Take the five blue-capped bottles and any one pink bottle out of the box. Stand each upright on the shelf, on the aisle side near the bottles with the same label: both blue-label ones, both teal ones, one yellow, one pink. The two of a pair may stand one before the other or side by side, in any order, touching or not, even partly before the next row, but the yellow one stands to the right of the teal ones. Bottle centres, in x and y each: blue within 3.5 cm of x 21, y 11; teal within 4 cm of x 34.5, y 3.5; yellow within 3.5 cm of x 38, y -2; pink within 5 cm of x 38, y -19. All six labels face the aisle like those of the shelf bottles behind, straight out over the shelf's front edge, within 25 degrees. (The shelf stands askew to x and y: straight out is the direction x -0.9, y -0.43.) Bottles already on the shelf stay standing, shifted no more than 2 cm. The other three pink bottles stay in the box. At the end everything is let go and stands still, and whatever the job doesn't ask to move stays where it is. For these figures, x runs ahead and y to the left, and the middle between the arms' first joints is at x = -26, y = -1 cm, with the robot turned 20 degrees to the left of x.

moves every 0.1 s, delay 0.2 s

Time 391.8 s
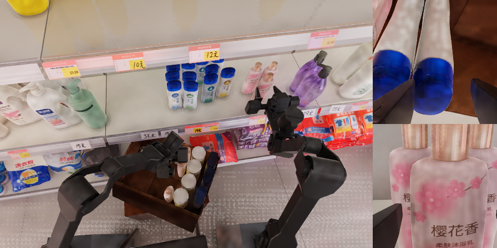C564 R577668371485505599599502515065 L482721324503591542400503501037

R500500494 L500503504
R501499493 L500501508
R501499494 L500500507
R501499494 L499500506
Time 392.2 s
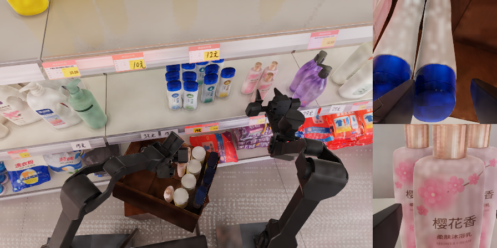C564 R578668368485505599599502515065 L482723326503591542400503501037

R501499491 L498500507
R501499494 L499501505
R501499494 L500500506
R501498492 L499500508
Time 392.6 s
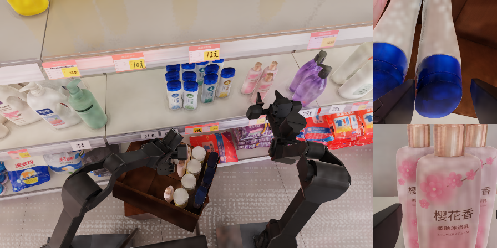C564 R578668365485505599599502515065 L481722328503591542400503501037

R501499494 L500500506
R501499494 L500504503
R502499492 L500507502
R501500494 L501505501
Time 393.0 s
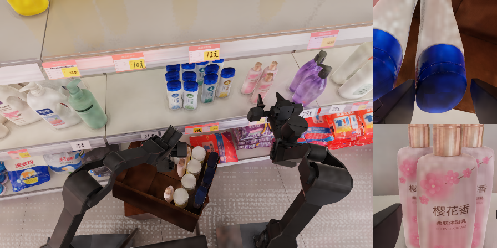C564 R578668363485505599599502515065 L481723330503591542400503501037

R501499494 L500502501
R501500492
R500499494
R501499494 L500500500500500500481
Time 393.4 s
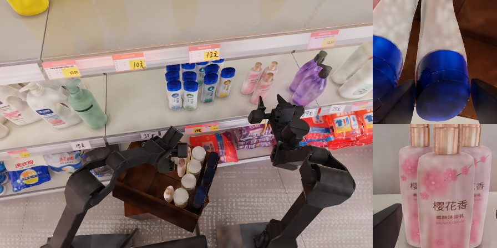C564 R579668360485505599599502515065 L482724331503591542400503501037

R501498492 L500500500500500500481
R501499494 L500500500500500501486
R501499498 L500500500500500500489
L499501500500500500489
